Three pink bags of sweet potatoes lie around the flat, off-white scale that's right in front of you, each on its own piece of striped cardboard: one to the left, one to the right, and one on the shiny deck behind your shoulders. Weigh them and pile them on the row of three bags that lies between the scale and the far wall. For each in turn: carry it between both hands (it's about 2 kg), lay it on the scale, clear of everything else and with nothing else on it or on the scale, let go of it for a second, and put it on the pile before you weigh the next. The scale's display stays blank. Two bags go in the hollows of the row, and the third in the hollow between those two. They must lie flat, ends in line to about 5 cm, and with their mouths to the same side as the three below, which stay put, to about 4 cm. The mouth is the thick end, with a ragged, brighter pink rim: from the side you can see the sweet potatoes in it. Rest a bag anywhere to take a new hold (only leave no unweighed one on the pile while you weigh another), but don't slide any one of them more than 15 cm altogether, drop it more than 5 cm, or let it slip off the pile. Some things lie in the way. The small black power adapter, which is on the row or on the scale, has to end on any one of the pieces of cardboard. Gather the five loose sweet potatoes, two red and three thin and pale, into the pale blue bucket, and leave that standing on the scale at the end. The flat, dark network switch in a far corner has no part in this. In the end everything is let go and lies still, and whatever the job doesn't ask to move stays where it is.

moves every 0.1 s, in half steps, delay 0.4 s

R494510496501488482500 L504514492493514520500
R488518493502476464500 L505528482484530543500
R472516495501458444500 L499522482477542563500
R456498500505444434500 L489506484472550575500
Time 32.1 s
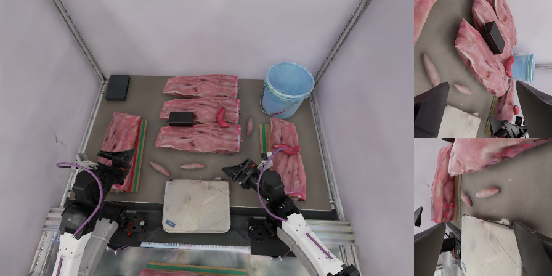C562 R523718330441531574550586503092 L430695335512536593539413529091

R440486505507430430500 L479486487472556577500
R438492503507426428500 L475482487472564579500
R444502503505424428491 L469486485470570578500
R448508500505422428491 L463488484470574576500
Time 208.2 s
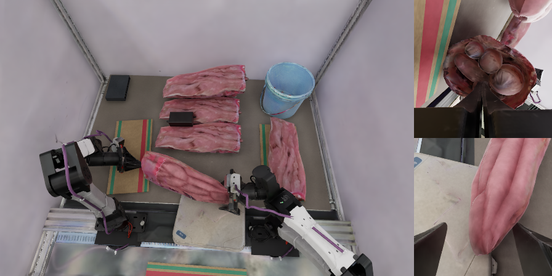C562 R513718305408537508509500600088 L434729341585548521535418544000

R499482556509494516500 L535478474481502485500
R491452561523492523468 L544462466473500475500
R483420557543490528468 L554446455462498466500
R476394545558490531471 L552434457462496460500
R470374545566490533471 L554422461460492452500
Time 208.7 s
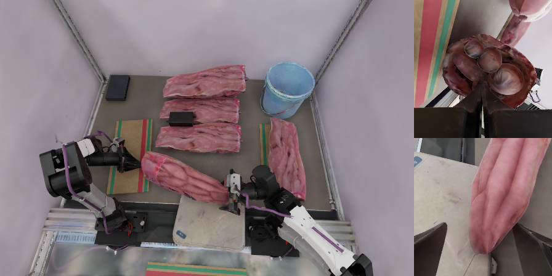C562 R514718305407537507508501600088 L434728341586548520535418545000

R468358544564488533471 L554414465459490448500
R464342544562488533490 L557406469459488444500
R464326546562490531490 L555400469461490444500
R462316546564492531490 L555396471463490444500
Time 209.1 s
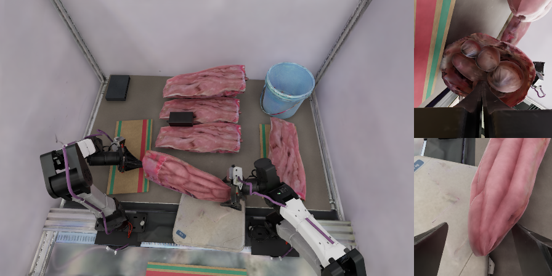C562 R514718308406535503507508599086 L435728341585548520536418544000

R458312548572496533490 L551396474465490446500
R454312548580498534490 L549394476467490446500
R450322548588502538490 L547398476467490446500
R446320549596504543490 L543402476467490446500
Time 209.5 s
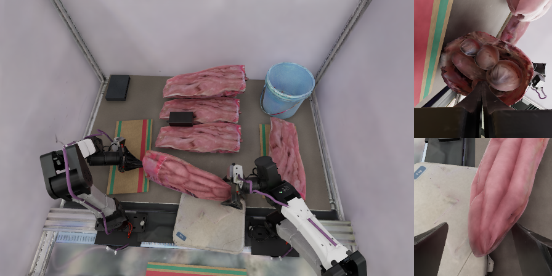C562 R515714308407537504507509599085 L435727341586547520535418545000

R442306549602506549490 L541406478469490447500
R438288551607510555490 L539408480469490447500
R436276551607512559490 L539412480467488448500
R434264553605514565490 L539416480467488448500
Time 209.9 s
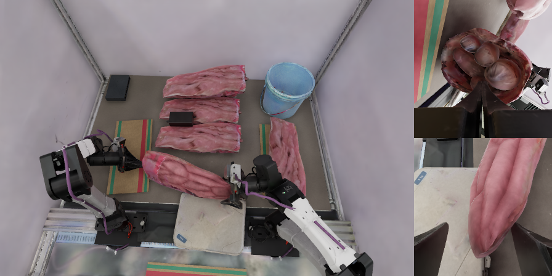C562 R514710307410542507509504599084 L435726340586547520535418545000

R432260553599514567490 L537418480465488448500
R428256553594516572490 L537420480463488448500
R426258550590516572490 L537418482463488448500
R422260548588518572490 L537416484463488448500
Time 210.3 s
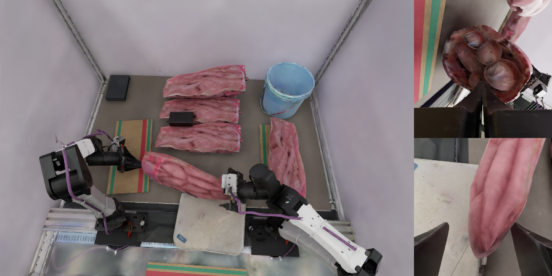C562 R513709305413548515509485599083 L435726340586547520536416542000

R420266542587520570490 L535412484466488450500
R415272532591522568490 L533410484466488450500
R409274522593524566490 L531410484466486452500
R404278513597524561490 L531410484466486452500
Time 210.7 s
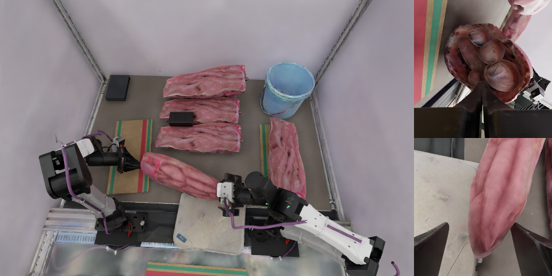C562 R512709304416550518508477597083 L435726340587546519536416541000

R400278505601526559490 L531412484466488454500
R396280495605528555490 L529414487468488455500
R389284485611528551490 L529416489468488455500
R385290476614528545490 L529420489466488458500
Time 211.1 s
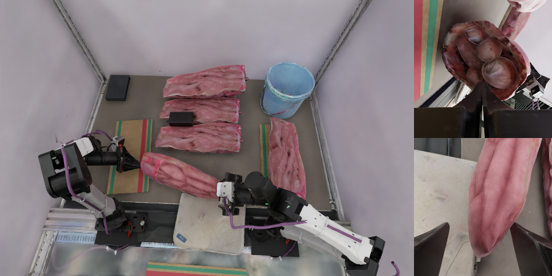C562 R513710305416551521510476597082 L434725339587545518535416541000

R380300466620528536490 L527422489468488457500
R377316450621524526479 L527426489468488459500
R377326442619520522481 L527428489468490459500
R381338440617518518481 L529430489466490460500
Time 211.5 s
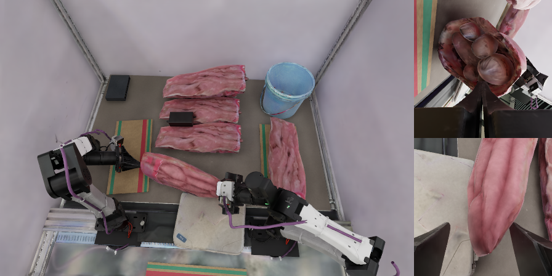C562 R513709306417551524512474596079 L434723339588544518535415540000

R387350439615514515481 L533430488466490458500
R397360447603510517490 L537430484464490456500
R412372464577504520490 L543436484464490456500
R427386483551504524490 L547432482462490454500
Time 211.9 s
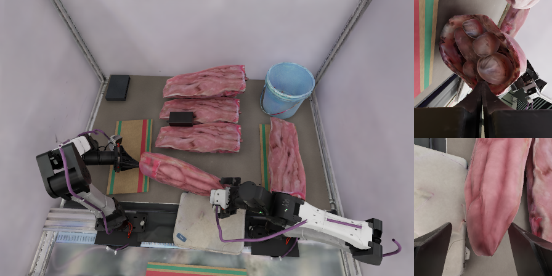C562 R511709306423553535510455589075 L432723340587545519536414537000

R435394489543502520490 L551434478460490452500
R439404489543500514490 L551436476460490452500
R441410489543500510490 L553438473458490452500
R445418491544500504490 L553440471458490452500
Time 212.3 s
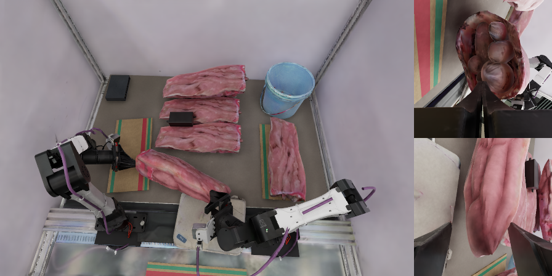C562 R504708298432547557494419559075 L430724341586546520539414533000

R450424492546500500490 L555442471458490450500
R454430494546500496490 L556442467456490450500
R458436494546498492490 L556442467456492450500
R462440496545500488490 L556440467456492450500
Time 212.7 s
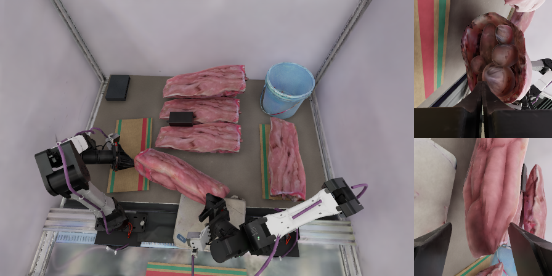C562 R501707296435544562487413548075 L429725341586547521539414531000

R468450498547500486490 L556438467456492450500
R472462499547500486490 L554436467456492450500
R476472501547500488490 L554438467456492450500
R476478499548502492490 L552438467456492452500
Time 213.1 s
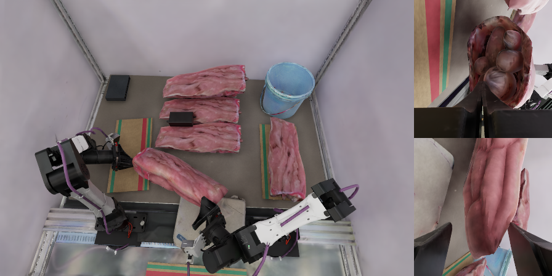C562 R499707294438542567477409535075 L428727342586547521540413530000

R478492499542502496490 L552444465456492452500
R480504503538504500490 L552446463454492452500
R486510509530504505490 L554446461450490450500
R491510512522504507490 L556446459448490450500
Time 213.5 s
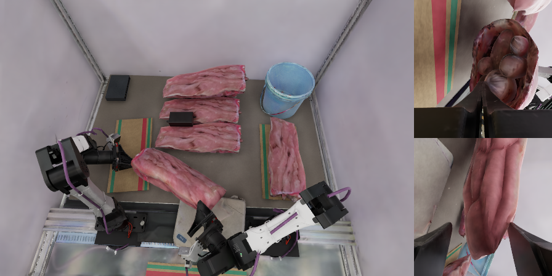C562 R496708292440538570467408522075 L428729342586546521540413527000

R488518509508498502490 L552458453450496460500
R486528503496494496490 L547470446454500468500
R486536503491492486515 L530492463471504483500
R488546505489488479515 L513516477488506497500
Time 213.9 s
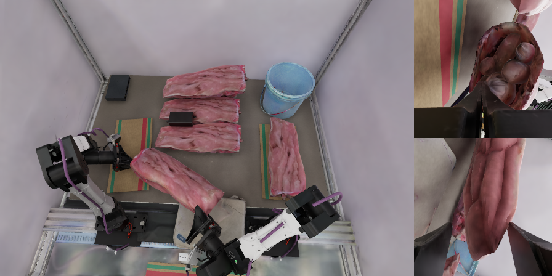C562 R495713290439533573464408511074 L428731343587546521540412526000

R504552500493486474513 L494530500502504506500
R528526505509492482500 L473542525517500515500
R526496507516498495500 L471538527517500513500
R525492511516502497500 L475534521515500513500
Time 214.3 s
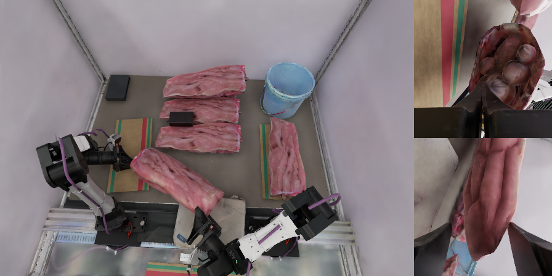C562 R494719289438540568457411513089 L428732342587545520539412527000

R521486515516504501500 L481528513506502510500
R521484517516504501500 L481524511506502508500
R519484517516506501500 L482522509504502508500
R519484517516506501500 L482522509504502508500
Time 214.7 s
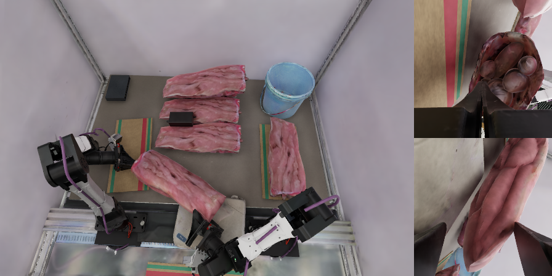C562 R495724288438546563450415513089 L428734344586546521541412523000

R519484517516506501500 L484518507504500508500
R517484517516506501500 L490512504504502506500
R515484517516506501500 L494506502
R513486517516506501500
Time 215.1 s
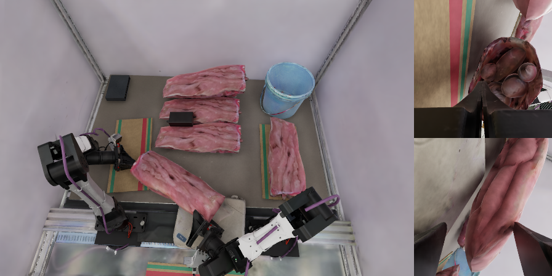C562 R496724288438547563449415513089 L427735345586546522542412522000

R511486517514506501500
R509488516512506499500
R507488514510506500500
R502490510508504500500
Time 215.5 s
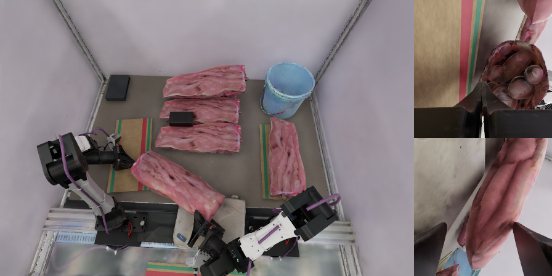C562 R496724288437546563450414512089 L425737345585548522545413520000

R498492504
R494492500
R494492498
R494492498
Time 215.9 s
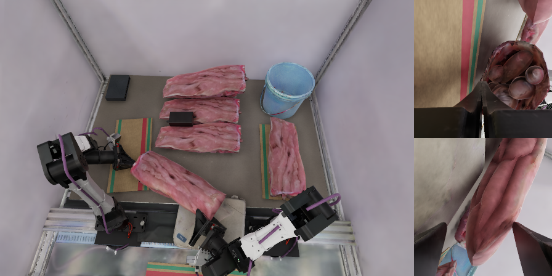C562 R498723290439543566449415509089 L425737345585548522545413519000

R494494498
R492494498
R492494498
R492494498
R492494496
R492494496
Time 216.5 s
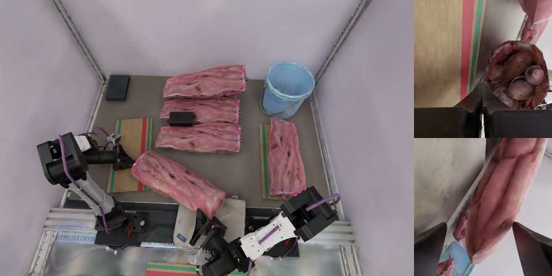C562 R499723290439543567449415508089 L425737345585548522545413519000

R508498496494492496500 L496488508488488501500
R524500493489482488500 L491478518476476503500
R548494490481472487500 L491454524478468507500
R572492489475464485500 L491432528487466517500
R579490484469458487500 L495432524497470518500
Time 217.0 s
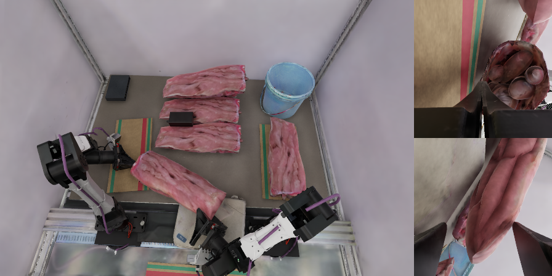C562 R499723290440542568448415507089 L425737345585548522545413520000

R573492476468456492500 L503446512499476516500
R557508469464460494495 L506478502494484508500
R544536462465460486500 L506500498492490502500
R526564461473466475500 L504508498494494502500
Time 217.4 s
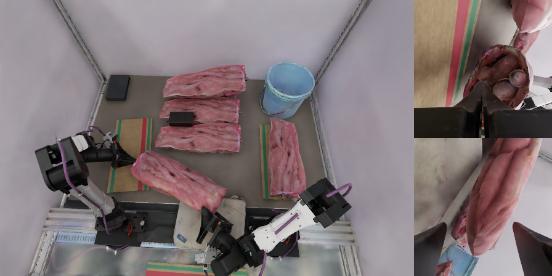C562 R506715292432544559450414507089 L424728349579554530545416531000

R514578459477470471500 L502508498
R506580458479474471500 L502508498
R504578456477474475500 L502508500
R502576456477476477500 L502506500
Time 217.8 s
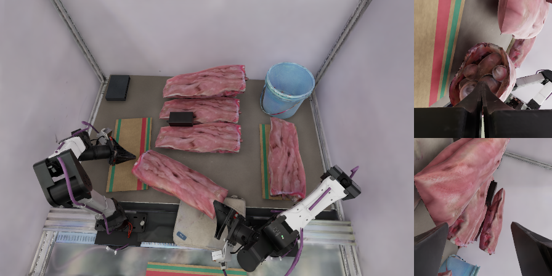C562 R512704293422538550461408510085 L424724349576556534545418536000

R500574456475476477500
R500568458475478479500
R498554462475482483500
R496542466477484487500
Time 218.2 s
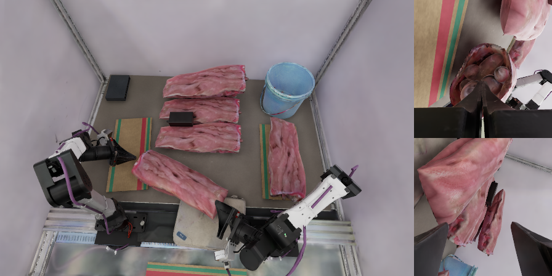C562 R513705293423540549458410508085 L425725349575557534544419538000

R495532470481486489500
R495524476486488491500
R495518480490490492500
R497512486494492494500
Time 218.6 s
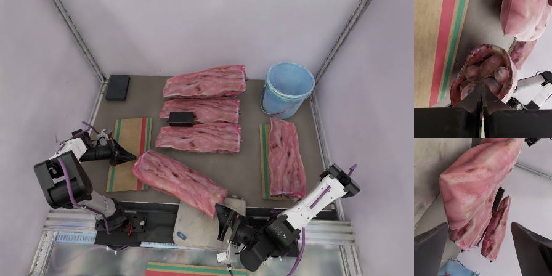C562 R514711291423547543453412510085 L425725349574557534545419537000

R498508490496494496500
R498502496
hold
hold
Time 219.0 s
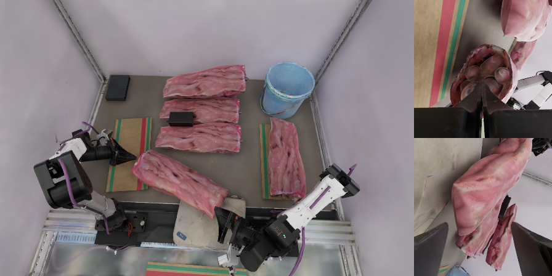C562 R513714288423551538450414513085 L425725349574557534545419537000

R500496502
R500496504
R500496504
R500496504
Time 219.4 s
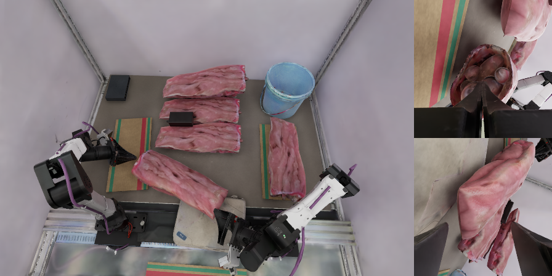C562 R513715287423553535448416513085 L425725349574557534545419537000

R500496502
hold
hold
R492494508507506518500 L498502490494510510500
R485492513512508533500 L497502482491518522500
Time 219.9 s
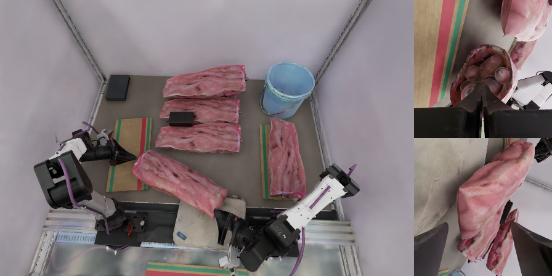C562 R513715287423553535448416513085 L425725349574557534545419537000

R489520515516504533500 L500490494498528532500
R490538510515500527500 L499472514508532536500
R481526511505500520500 L503480516509528528500
R471506513497504514500 L506494506505520518500
R467502520492506506500 L511512487496514508500
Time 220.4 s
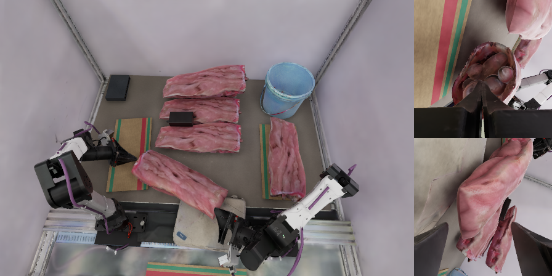C562 R513717289421548539452413510085 L425726348573561530550422537000

R467508522492506500500 L515520483494510502500
R465508514490504498500 L517520479492510498500
R466506510490502500500 L519520477490508496500
R470502503492498500500 L515514483492506496500
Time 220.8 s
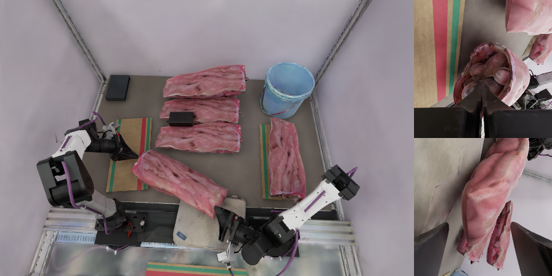C562 R512722294420539545460409508083 L427725349569569522564428527000

R474498499494496500500 L513510485494506496500
R480496493496494500500 L508506490496504498500
R480496491496494500500 L508506490496504496500
R482494491496494500500 L508504490494504496500
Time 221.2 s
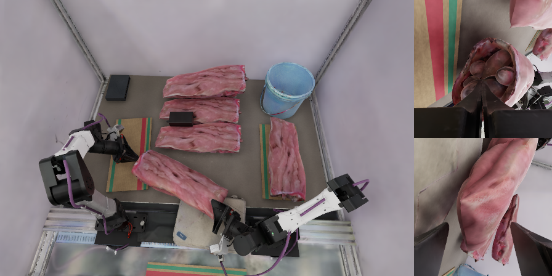C562 R509723298423541549460409513083 L430726347570569517564428527000

R482494491496492500500 L508504490494504496500
R482494491496492502500 L508504490494504496500
R482494491496492502500 L508504490494504496500
R482494491498494502500 L508504490494504496500
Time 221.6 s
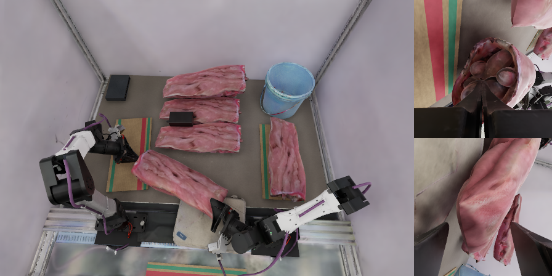C562 R509723298424542549459410514083 L430727347570569517564428527000

R482494491498494502500 L508500490496502496500
R483494489498494502500 L508498490
R481494489498492502500 L506496490
R481494489498492502500 L506496490
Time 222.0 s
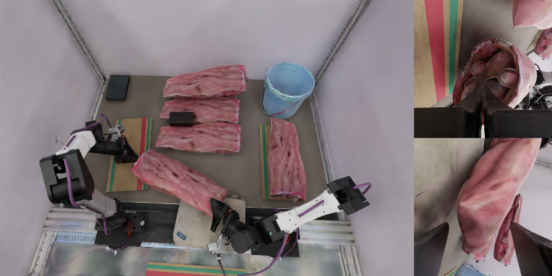C562 R509723299424542549459410514083 L430728347570569516564428526000

R483494489498492502500 L506496490
R481494489498492502500 L506496490
R483494489498492502500 L506496490
R481494489498492502500 L506496492
R481494489498492502500 L506496492
R481494489498492502500 L506496492
R481494489498492502500 L506496492
R481494489498492502500 L506496492
R481494489496492502500 L506496492
R469476489495492512500 L528484463479500485500
R455458488493492524500 L549470436463502474500
R447426487492496538465 L570446415448498458500
R441394487493498554465 L589420398431496445500
R439364491493504566473 L592400405433494439500
R434320497492510582495 L594382413435492433500
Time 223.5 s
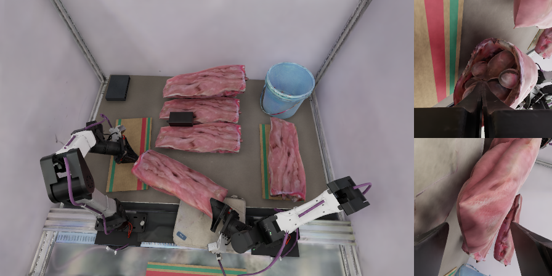C562 R509723299424542549459410514083 L430728347571569516565428526000

R438304501492514586495 L596364413435490431500
R440288501492514588495 L600348413432488427500
R442282501492514588505 L600340413435490429500
R446276503490516589500 L600334413435490429500
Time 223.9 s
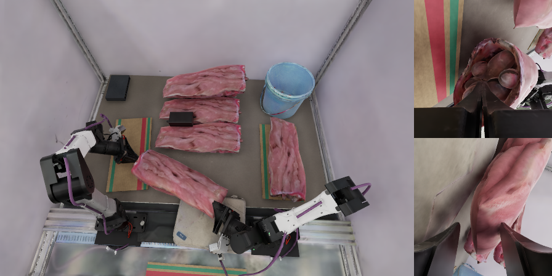C562 R510727298426546548453412512053 L430728347570569516565428526000

R448272502490518589500 L600332411435490431500
R452272502488518587500 L602332411435490431500
R456274500488520587500 L604332409435492433500
R458278500486520589500 L606334407433492433500
R464284500486522589500 L605332403433492435500
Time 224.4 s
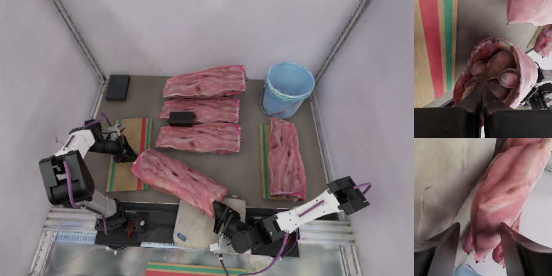C562 R510725298425545548455412512053 L430724347570569516565428525000

R466290500484522589500 L607332401433492437500
R472298497484524587500 L609330399435494437500
R476308495484526585500 L613328398437496439500
R481320489486530579500 L618340404443502435500
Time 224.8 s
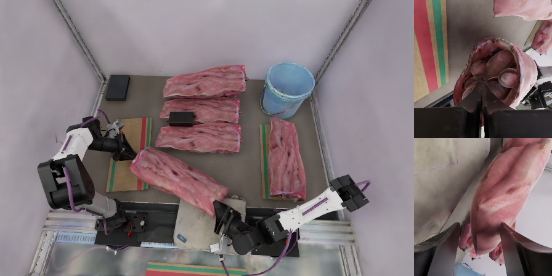C562 R510722298424544549456411511053 L431719346570569516565428524000

R487330485488532575500 L620350410449506430500
R487336485493534564500 L620370412446508424500
R485340489501538554500 L618384416446508418500
R488338493510546550500 L620388424446510416500
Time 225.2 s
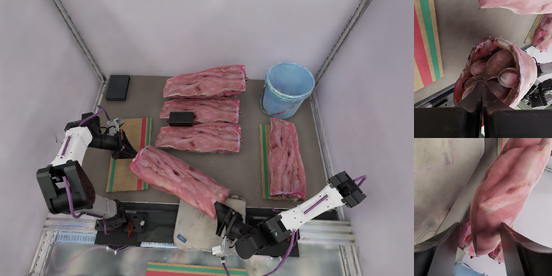C562 R512720296422540549459409510053 L433713345569571515568430520000

R492340496520550549500 L625388434448512414500
R492340492532548550500 L633384440452516414500
R494340492545544552500 L637376443456516416500
R488336491555536555500 L639368441456516416500
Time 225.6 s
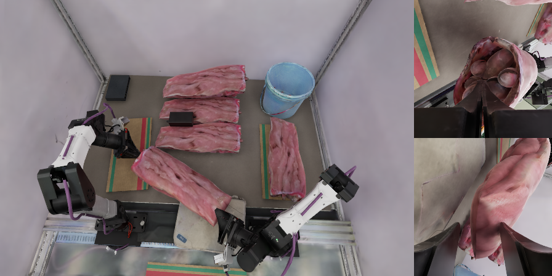C562 R511719289423544546456411511053 L437713344570571509570429514000

R482334493563526557500 L639360439454516420500
R474334495569514555500 L637354437452516422500
R467332490578506548500 L639350431446516424500
R457332478586502538500 L640346417440516425500
